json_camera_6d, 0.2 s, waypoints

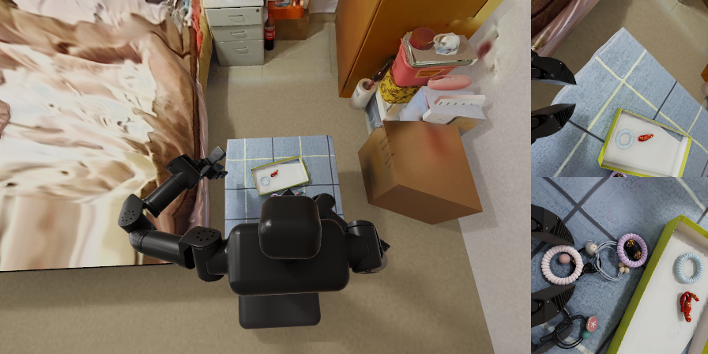R 134 170 1447, -22 6 97, 73 -65 21, 54. L -215 -31 1368, 35 2 94, 63 74 -25, 27. Camera 1440, -1 -32 -95
{"right": {"position": [0.134, 0.170, 1.447], "rotation": [-0.642, -0.760, -0.103, 0.734, -0.647, 0.205], "gripper": 0.054}, "left": {"position": [-0.215, -0.031, 1.368], "rotation": [0.696, -0.675, -0.244, 0.629, 0.738, -0.246], "gripper": 0.027}}

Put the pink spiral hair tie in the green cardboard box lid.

{"right": {"position": [0.133, 0.170, 1.447], "rotation": [-0.640, -0.761, -0.102, 0.735, -0.646, 0.207], "gripper": 0.042}, "left": {"position": [-0.215, -0.032, 1.368], "rotation": [0.696, -0.675, -0.244, 0.629, 0.738, -0.245], "gripper": 0.028}}
